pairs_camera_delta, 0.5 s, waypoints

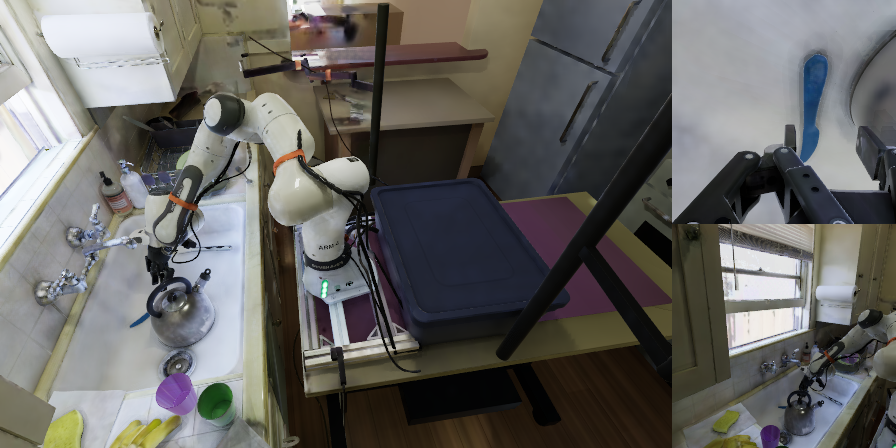R -625 216 1169, -19 92 35, 81 35 -47, 50. Camera 865, 0 -73 -69

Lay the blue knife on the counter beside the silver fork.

position x=-6 y=+13 z=+14 rotation rx=-0.3 ry=-1.3 rz=-1.3 grip=+1
